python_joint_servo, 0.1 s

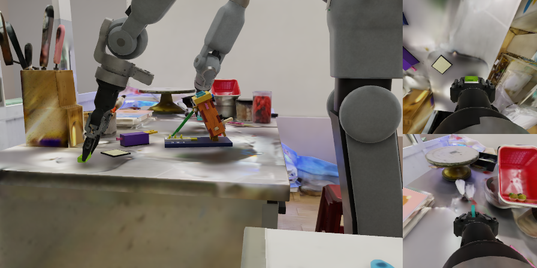R joints -144 -72 32 75 -145 24 27, 554 -537 20, 21 -61 -76, -94 -33 0, 13. L joints 146 71 -50 -63 9 -20 20, 676 282 26, 33 7 -94, -21 98 1, 50. Camera 256 1110 236, 17 -97 -18, -99 -17 0
right.servo_j([-2.519, -1.259, 0.551, 1.301, -2.524, 0.419, 0.470])
right.gripper.move(0.013)
left.servo_j([2.555, 1.236, -0.873, -1.100, 0.153, -0.349, 0.355])
left.gripper.move(0.050)

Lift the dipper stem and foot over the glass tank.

right.servo_j([-2.429, -1.258, 0.529, 1.368, -2.535, 0.407, 0.490])
right.gripper.move(0.000)
left.servo_j([2.469, 1.215, -0.870, -1.168, 0.143, -0.368, 0.384])
left.gripper.move(0.008)
